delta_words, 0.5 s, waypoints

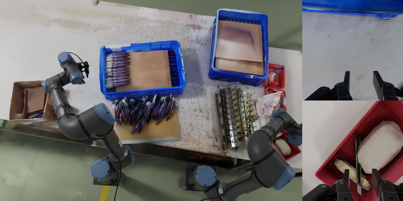R 907 1537 364, -1 100 0, -37 0 -93, 35. L -475 1454 749, 9 100 4, 20 2 -98, 37. Camera 1629, 0 93 38, 100 0 0

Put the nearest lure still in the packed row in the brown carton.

R right 0 close 1 L right 265 down 21 away 12 tipaway 3 cw 4 tipright 11 close 1
